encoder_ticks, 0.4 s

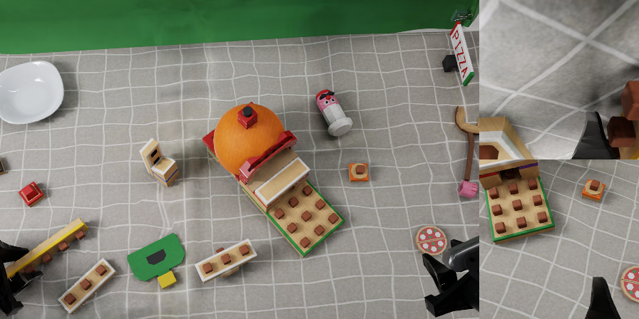R joints -7 48 -32 31 39 -43, 243 -250 171, 66 24 -71, 34 -94 0, 39. L joints 34 103 -52 -42 51 -60, 304 375 20, 28 -41 -87, 83 56 0, 40. Camera 94 41 929, 38 -3 -92, -7 -100 0
1973,2600,1685,2396,2493,1559,39,2440,3218,1455,1575,2629,1365,40

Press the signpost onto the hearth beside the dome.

1973,2600,1685,2396,2493,1559,40,2440,3209,1450,1582,2640,1355,13
